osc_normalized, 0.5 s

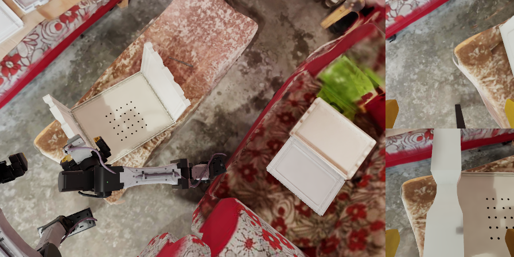R 244 120 271, 70 15 -70, 24 -97 3, 94. L 279 349 313, 48 -2 -88, -3 -100 1, 94. Camera 97 -22 1249, 9 -24 -97, -36 -91 20

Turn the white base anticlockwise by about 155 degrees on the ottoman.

[0.002, 0.005, 0.002, 0.000, 0.000, 0.000, -1.00, 0.000, 0.000, 0.000, 0.000, 0.000, 0.000, -1.00]
